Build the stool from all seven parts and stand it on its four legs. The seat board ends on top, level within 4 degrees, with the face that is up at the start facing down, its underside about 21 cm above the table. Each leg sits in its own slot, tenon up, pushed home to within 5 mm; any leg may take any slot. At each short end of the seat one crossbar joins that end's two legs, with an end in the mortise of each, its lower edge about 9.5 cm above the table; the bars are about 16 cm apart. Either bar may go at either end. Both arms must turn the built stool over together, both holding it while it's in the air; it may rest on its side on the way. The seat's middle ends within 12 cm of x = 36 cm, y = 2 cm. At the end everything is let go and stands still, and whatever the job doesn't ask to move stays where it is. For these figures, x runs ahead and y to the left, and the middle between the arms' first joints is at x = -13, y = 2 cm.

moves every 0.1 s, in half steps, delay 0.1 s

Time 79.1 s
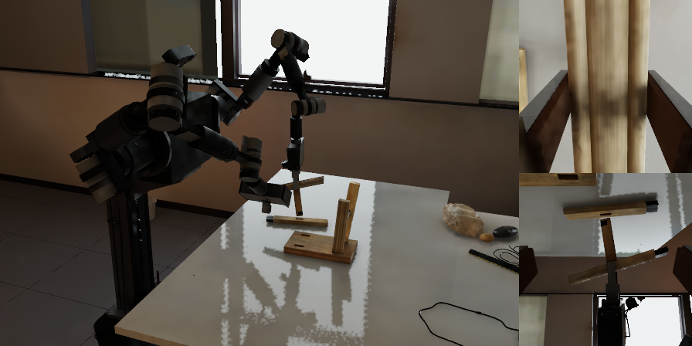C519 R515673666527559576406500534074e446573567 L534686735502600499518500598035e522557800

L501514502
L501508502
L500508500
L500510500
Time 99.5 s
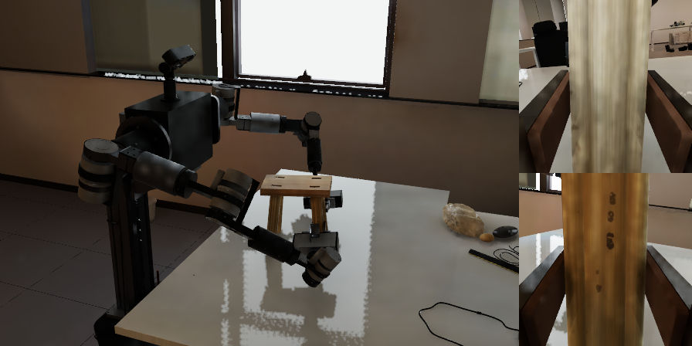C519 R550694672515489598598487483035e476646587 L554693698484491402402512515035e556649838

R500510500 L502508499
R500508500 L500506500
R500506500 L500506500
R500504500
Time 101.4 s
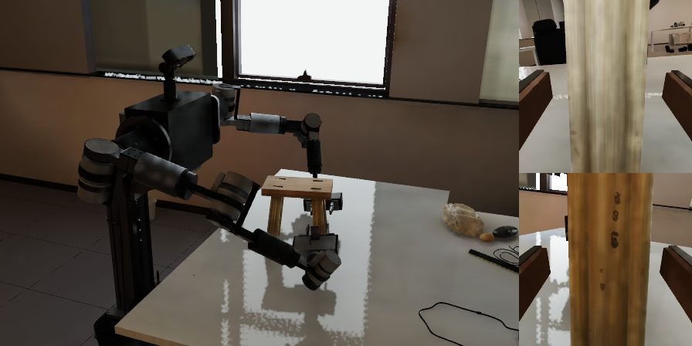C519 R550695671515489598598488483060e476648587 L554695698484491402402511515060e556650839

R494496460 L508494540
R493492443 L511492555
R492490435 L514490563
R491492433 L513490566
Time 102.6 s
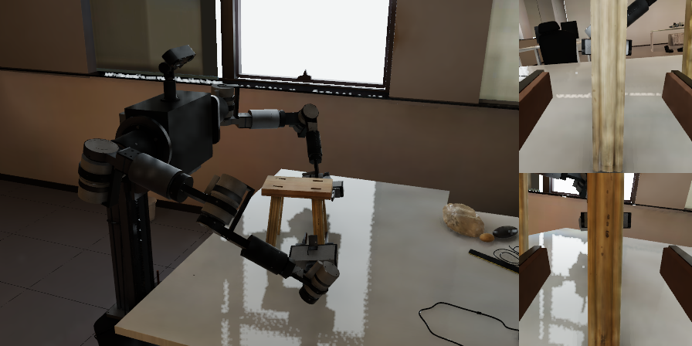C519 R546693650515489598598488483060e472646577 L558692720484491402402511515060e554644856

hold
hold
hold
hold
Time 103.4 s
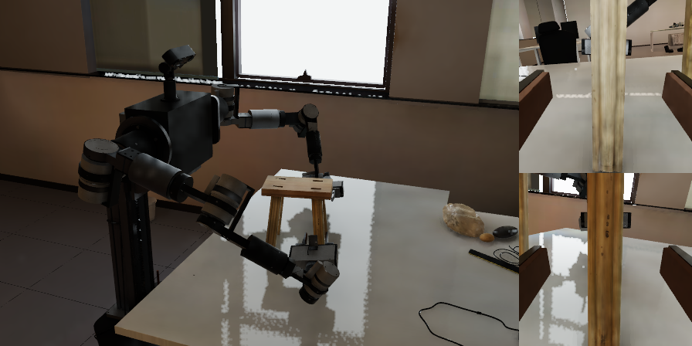C519 R546693650515489598598488483060e472646577 L558692720484491402402511515060e554644856

hold
hold
hold
hold
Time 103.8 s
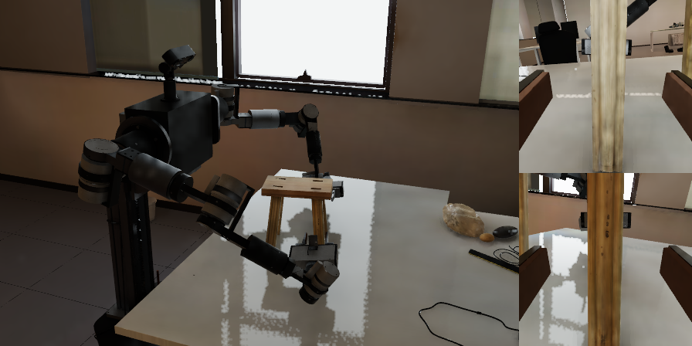C519 R546693650515489598598488483060e472646577 L558692720484491402402511515060e554644856

done
